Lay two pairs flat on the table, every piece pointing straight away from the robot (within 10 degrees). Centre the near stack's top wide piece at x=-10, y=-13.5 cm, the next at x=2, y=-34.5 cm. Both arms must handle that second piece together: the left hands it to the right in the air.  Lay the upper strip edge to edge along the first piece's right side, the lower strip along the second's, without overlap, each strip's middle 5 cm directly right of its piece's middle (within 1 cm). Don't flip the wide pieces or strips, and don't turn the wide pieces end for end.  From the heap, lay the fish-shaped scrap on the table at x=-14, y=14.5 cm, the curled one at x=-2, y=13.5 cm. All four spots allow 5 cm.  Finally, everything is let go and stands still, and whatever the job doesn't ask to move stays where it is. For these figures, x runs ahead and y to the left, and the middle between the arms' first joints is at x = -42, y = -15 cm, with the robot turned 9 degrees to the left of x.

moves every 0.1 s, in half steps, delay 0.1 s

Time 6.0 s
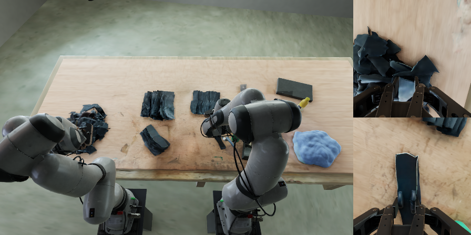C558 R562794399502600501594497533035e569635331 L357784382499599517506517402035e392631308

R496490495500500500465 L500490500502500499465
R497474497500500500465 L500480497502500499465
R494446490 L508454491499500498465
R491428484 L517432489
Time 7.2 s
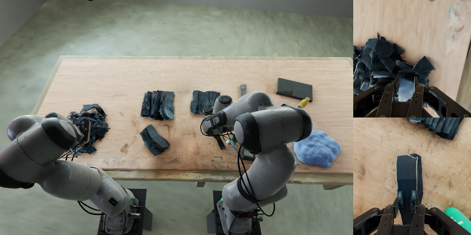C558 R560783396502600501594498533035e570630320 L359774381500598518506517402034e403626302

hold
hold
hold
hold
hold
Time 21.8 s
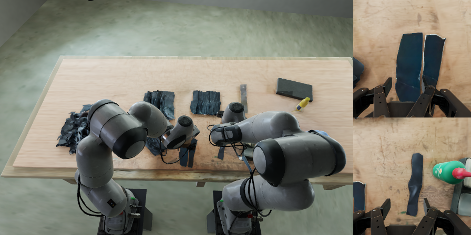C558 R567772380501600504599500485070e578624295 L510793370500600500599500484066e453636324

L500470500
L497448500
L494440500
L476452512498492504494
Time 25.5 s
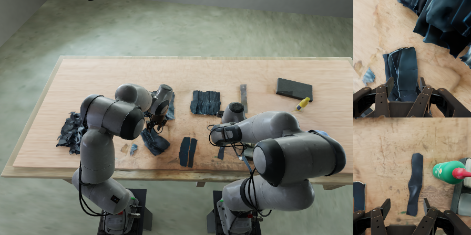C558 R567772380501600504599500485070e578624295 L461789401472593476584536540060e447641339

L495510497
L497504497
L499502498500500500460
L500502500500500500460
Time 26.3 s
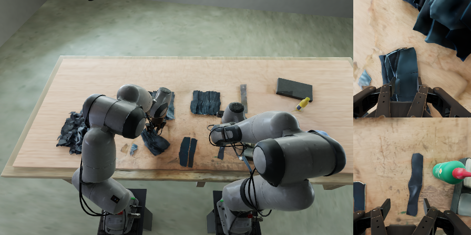C558 R567772380501600504599500485070e578624295 L460792401472593476584536540048e447642340

L503444513495506497490
L502434521491514492490
L502434527489514491490
L503438526489514491490
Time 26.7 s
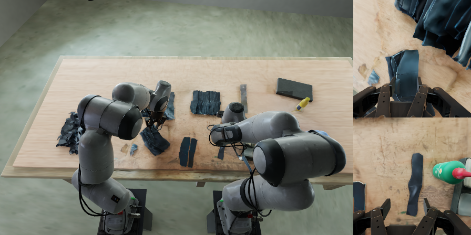C558 R567772380501600504599500485070e578624295 L460781405474593475588534533048e445640337

R477486507507492502500 L522442520489514491490
R453474516511484504500 L537446519488514489490
R439466515512482505500 L553458513489514491490
R443468514511482504500 L559470511491512492490
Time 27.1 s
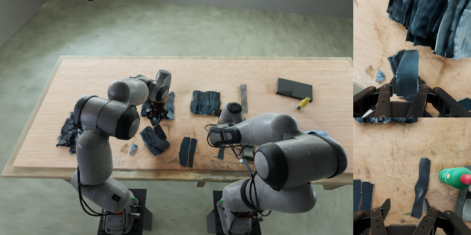C558 R560769382499600510600502493070e578624292 L466769409478593471593529521048e444639337

R446468517511482504500 L566482507492510494490
R445468515511482504500 L566486504493508495490
R443468516511482504500 L566486504493508495490
R443468516511484504500 L568488503493508495490
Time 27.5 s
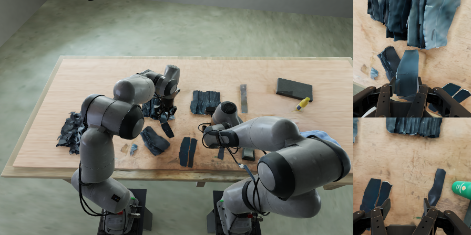C558 R549762385495598518600504507070e579624288 L480765411480592468596525513048e447642340

R443470516511484504500 L566488504493508495490
R446468517511482504500 L566488504493508495490
R446468517511482504500 L568486503493508495490
R443468516511482504500 L568486503493510495490
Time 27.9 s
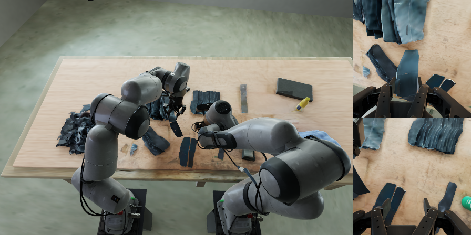C558 R537756389489596525598505521070e579624287 L494763411481592465597522506048e452646343

R448470515511484504500 L561488504493508495490
R458476512508486504500 L549490503495506497490
R468480509507488502500 L538490505495504497490
R482488507503494500500 L521494500
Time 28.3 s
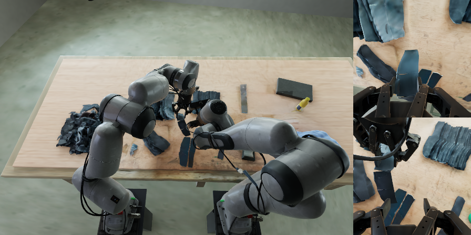C558 R527750392484594531594506532070e579624287 L506761412482591463598519500048e456652346

R485492504503496500500 L518494500499502498490
R484492506503494500500 L518496500499504498490
R481490505504494502500 L524494501
R487492506 L517496501497502500490
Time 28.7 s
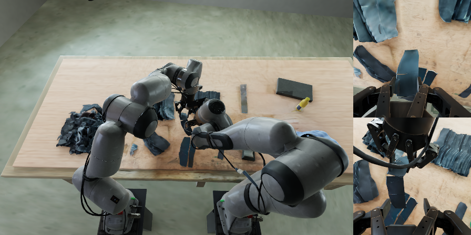C558 R524748393482593532593505536070e579624287 L510761412483591462598517497048e457653347

R488492505503496500500 L513496502
R487492503 L513494500497502497490
R487492503503496500500 L514496498
R488494505501496502500 L513496500
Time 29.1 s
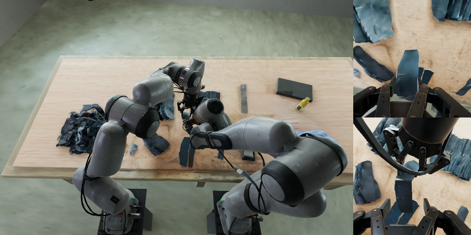C558 R521746394481592534592505539070e579624287 L514760412483591462599516496048e459656348

R493496504 L507496502
L503496500
hold
hold
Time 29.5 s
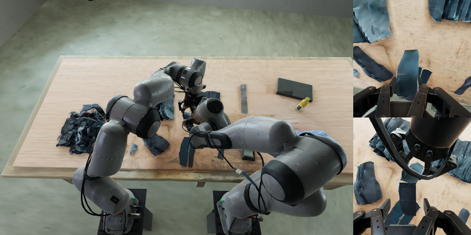C558 R520746395480592534591505540070e579624288 L515760412483591461599516495048e459657349

hold
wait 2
R494518508502498499500
R489536515
R489534515
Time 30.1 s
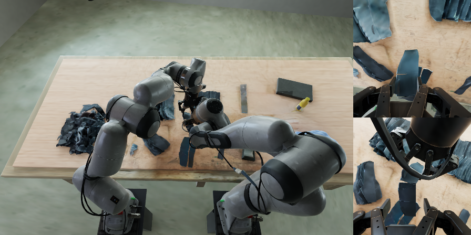C558 R519748395480592534591505541070e578624289 L515760412483591461599516495048e459657349

R490524513503498500500
R492516509
R494524508
R494524508
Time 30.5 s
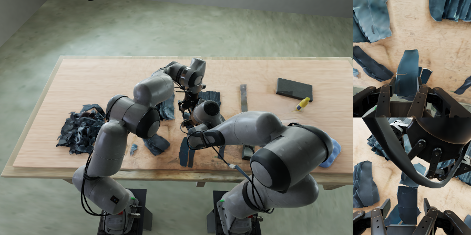C558 R517753397480592535591504542070e574624296 L515760412483591461599516495048e459657349

R495508507
R497506505
R497510505
R497514505
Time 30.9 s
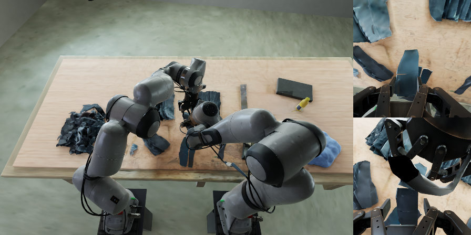C558 R517756398480592535591504542070e571624300 L515760412483591461599516495048e459657349

R495514507
R500508506
R498506504
R500502503500498500460
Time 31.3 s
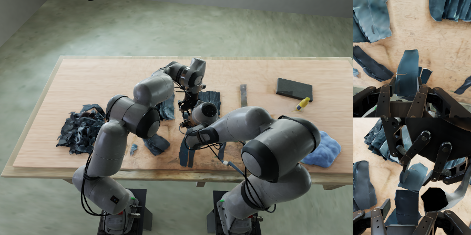C558 R516758399480592535591504542070e570625303 L515760412483591461599516495048e459657349

R498502501500498500460
R500500500500500500460
R500502500500500500460
R501502502500500500460
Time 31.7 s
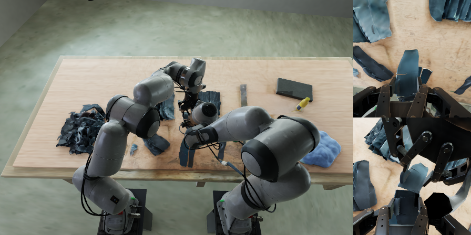C558 R516759399480592534590504543050e569625303 L515760412483591461599516496048e459657349

R501502502500500500460
R501502502500500500460
hold
L502500499498502501518
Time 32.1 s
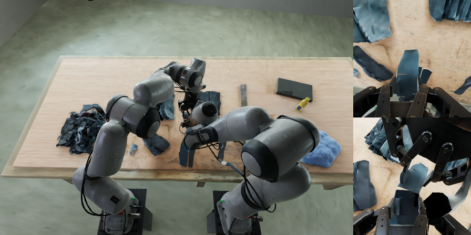C558 R516759399479592534590504543050e569625303 L515760412483591461599516496048e459657349

L502500499498502501518
L501496502498500501518
L502494506502500499513
R497496497 L501472517
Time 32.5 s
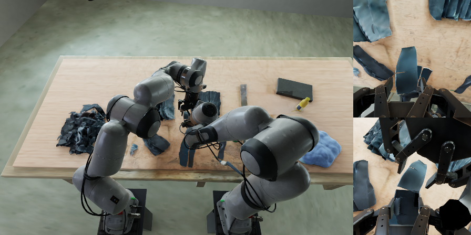C558 R516759400480592534590504543050e569625304 L515759412483590461598517495064e460657349

R497498497 L501448526
R500498497 L480444530501500502500
L459462526504500502500
R525508489496512498490 L440492516507502502500
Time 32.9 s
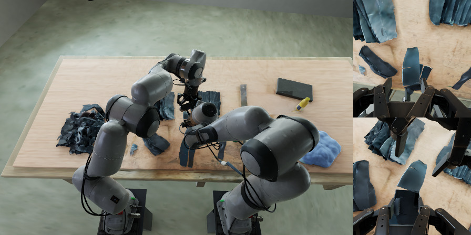C558 R516759400479592534590504543050e569625303 L513749417483591462598517495066e458656349

R551518480492522496490 L432500510511502501500
R569522476493524495490 L431506506511502501500
R562518477493524495490 L431510506510502499500
R556520476492524496490 L430508510508504501500
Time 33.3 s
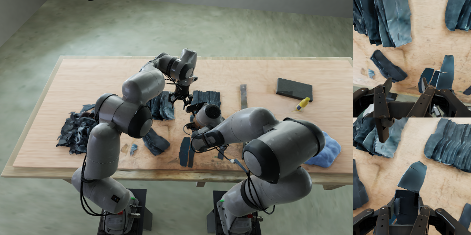C558 R526762396486594532596504528050e571624301 L499748419482593468598518496066e452648344

R559520479492524496490 L430506510511504501500
R561520480492524496490 L433504507511502501500
R562520477492524496490 L431504506511502501500
R560518478492524496490 L430506507508502501500
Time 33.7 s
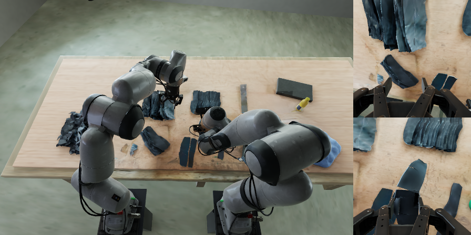C558 R539767391494596528599503510050e572624299 L485748421481595475598519495066e446641339

R559520477492524496490 L430508507508502501500
R554526478492524496490 L431508506510502502500
R552532477492524496490 L432508503511504501500
R539540478487514498490 L432508500511504501500
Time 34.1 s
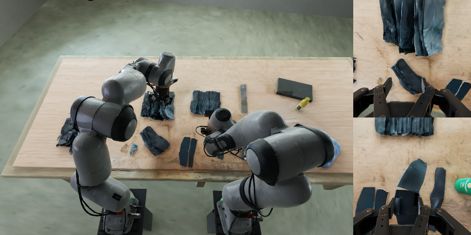C558 R551772386501598522600501491050e573624299 L470749422479596481598520496066e441636334

R527544480483504501490 L431508498511502501500
R514546486480500504490 L431508498507502502464
R507550486480498504490 L432510497505502503464
R502542490486498502490 L432510497505500503466
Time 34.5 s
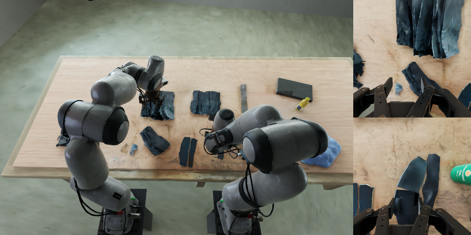C558 R557781381501600509599500487050e572625306 L456750421478597486598522496059e436632328

R502532493490500501490 L432510494505500503477
R502524493493500501490 L431510490505500503486
R498526491491500502490 L431510493505502503500
R497518497 L434512490505502503500
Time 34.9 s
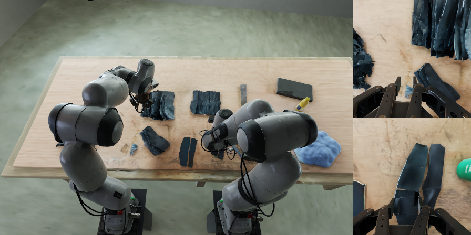C558 R557788379500600501599500487050e570627314 L441752420475596489597524497030e432630324

R497506503 L433512489505500503500
R501498504 L433512489505500503500
L433512489505502503500
L433512489505502503500
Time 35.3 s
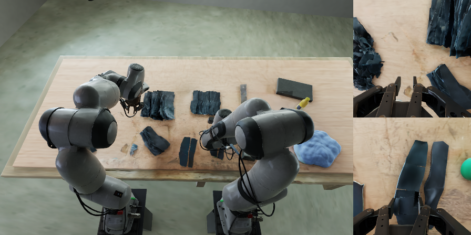C558 R557789379500600500599500487050e570628317 L427754417473596492596527498030e428628321

L433512489505500503500
L433512489504500505500
L433512489504502505500
L436512489505502503500
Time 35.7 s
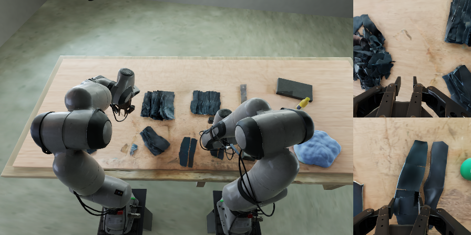C558 R557789379500600500599500487050e570628317 L413756414470595494595530499030e425627318

L433512489505502503500
L432510487505502503500
L434510490505500503500
L436512489505500503500
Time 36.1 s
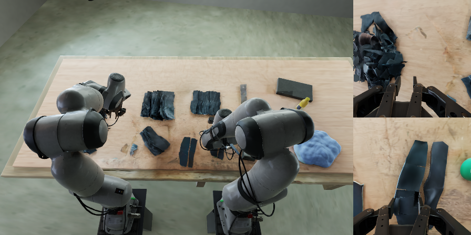C558 R557789379500600500599500487050e570628317 L399759411468595497595532500030e422627316

L433512489504502505500
L433512489505502503500
L433510489505500503500
L433510489505500503500
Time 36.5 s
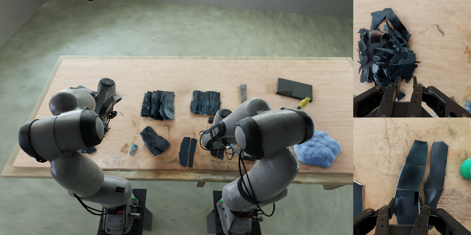C558 R557789379500600500599500487050e570628317 L387761409466594500594534501030e420626315

L436510489504502505500
L434514490504502505500
L433516489505502503500
L459510495
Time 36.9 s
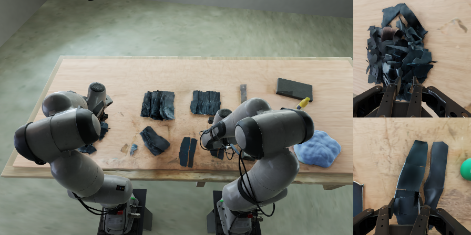C558 R557789379500600500599500487050e570628317 L371763406463593503593537503030e417627315

L468512496503500503500
L469514497
L458516496503500503500
L472510500
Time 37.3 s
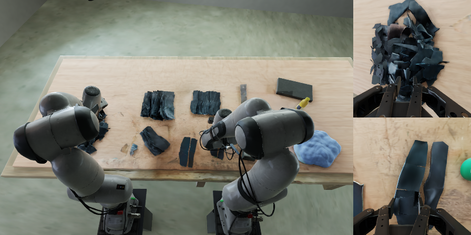C558 R557789379500600500599500487050e570628317 L363765404461592504592539504030e415627317

L487514500
L498520501
L496524501
L491518502
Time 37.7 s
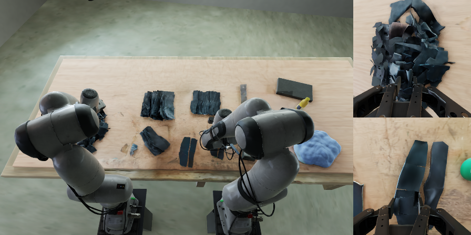C558 R557789379500600500599500487050e570628317 L361768404461592505592539504030e415628320

L491514502
L493514504
L494516502
L493514504
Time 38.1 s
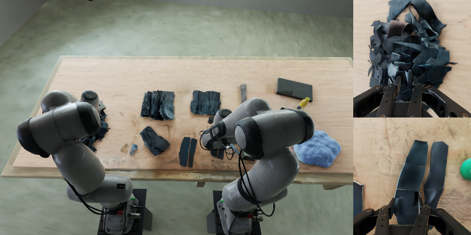C558 R557789379500600500599500487050e570628317 L360771403461592505592539504030e414629323

L494508502
L498502504
hold
hold
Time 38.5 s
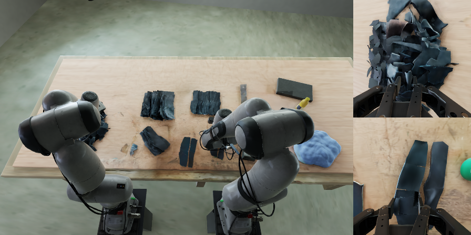C558 R557789379500600500599500487050e570628317 L359772404461592505592539504030e414630325

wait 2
R504504499 L487524503501504502500
R509510498 L478548505501506502500
R507510499 L477554504
R503508500 L484536506
R500502500500502500514 L491510505
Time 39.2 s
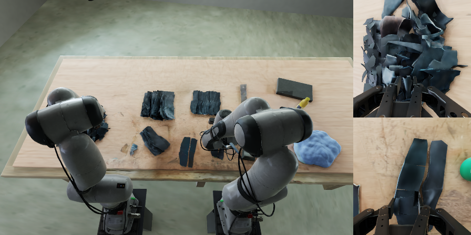C558 R558791378500600500599500487050e570629319 L356781404461592506592539501030e413634332

R499500498500502500508 L494504502
R499500498500500500508 L498504501500500500470
R500498500 L498502501500500500470
R500484500 L498502501500500500472
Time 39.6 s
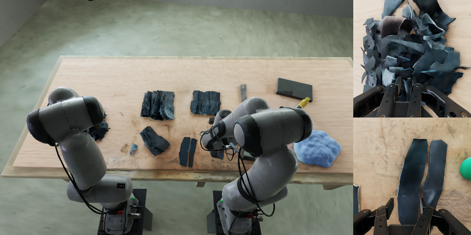C558 R558791378500600500599500486058e570629318 L355781404461592506592539501023e413635334

R500470500 L498502501500500500482
R500460494 L501488502500500500482
R499462490 L503474500500500500482
R498460486 L513444494
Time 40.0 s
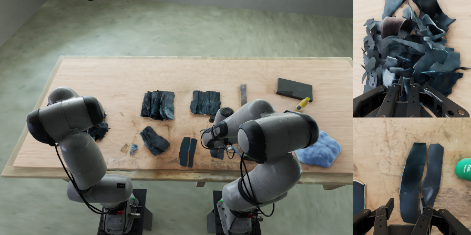C558 R558785379500600500599500487058e571627312 L355780405460592507592540502018e413634332

R498454486 L521428485
R498468488 L520452486
R500490494 L506488492
R499506498 L502512499
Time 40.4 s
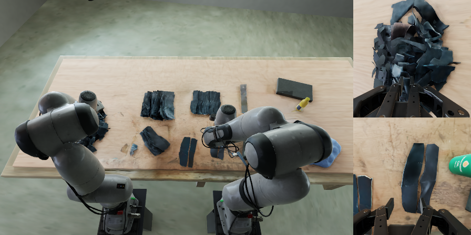C558 R557778377500600500599500487058e573625302 L358769403460591507592540502018e414629321

R498504501 L501506502
hold
hold
hold
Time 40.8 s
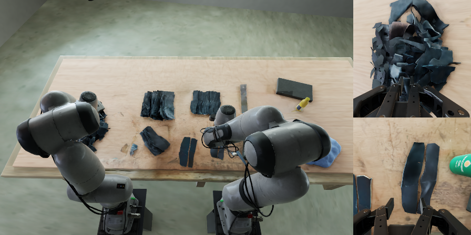C558 R557779377500600500599500487058e573625302 L358770403460592507592540502018e414629322

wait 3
R501482492 L521500500503484495490
R498464486 L543500501506468492490
R496452480 L554498502506462492490
R495456478 L552498503506462495490
R496462480 L547500503506464495490
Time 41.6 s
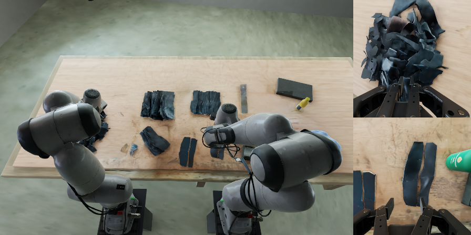C558 R557771374500600500599500487058e575624292 L367770403464593502591534524018e416629321

R497460481 L548500501508464494490
R497458481 L549500503506462492490
R496460480 L551500501506462492490
R498478488 L552502503506462492490
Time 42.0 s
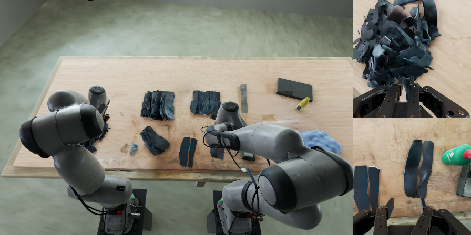C558 R556763370500600500599500487058e578624280 L377770403469595498582528551018e418628321

R499494496 L554504505508462494490
R498506501 L552504503508462494490
R498504504 L552504503508462494490
R498500501 L551504501506462492490
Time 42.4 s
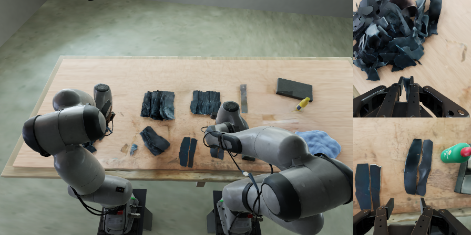C558 R556761369500600500599500487058e579625276 L388771404476597495565520573018e420628321

L545506501506464492490
L543506501508464494490
L544508502508462494490
L547508503508462494490
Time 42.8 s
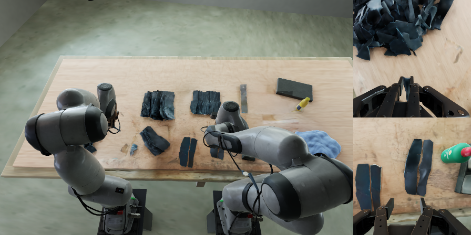C558 R556761369500600500599500486058e579625276 L398772404483598494543513590018e421628321

L548508504506462492490
L548510504508462494490
L548510504509464492490
L547512503508464494490
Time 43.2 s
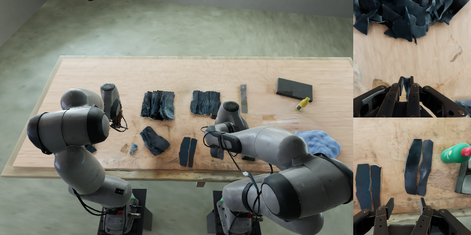C558 R556761369500600500599500487058e579625276 L408774404490599495516507599018e422628321

L547512503508462494490
L548510504508462494490
L549512506509462492490
L548512504509462492490
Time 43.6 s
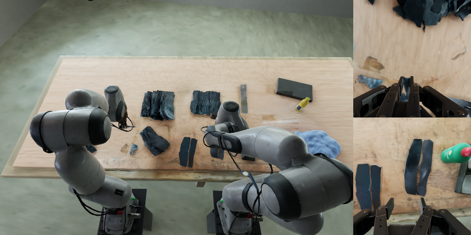C558 R556761369500600500599500487058e579625276 L418776404496600498488501599018e424628321

L548512504508462494490
L545512504508462494490
L541514505508464494490
L535522504508464494490
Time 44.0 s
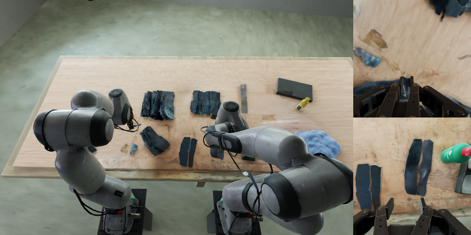C558 R556761369500600500599500487058e579625276 L428777405501600503460497592018e426628321

L532526504508468494490
L519518504506482498490
L507520502504490499490
L500520503502490499490
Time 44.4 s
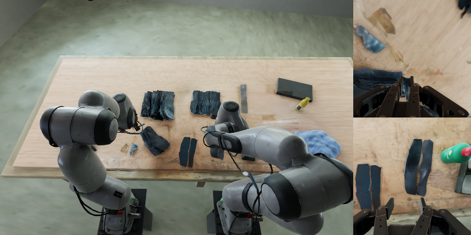C558 R556761369500600500599500487058e579625276 L434781405504600508444496582018e429629324

L500526503502490499490
L502522506502492499490
L502516506503494500490
L501516504503496500490
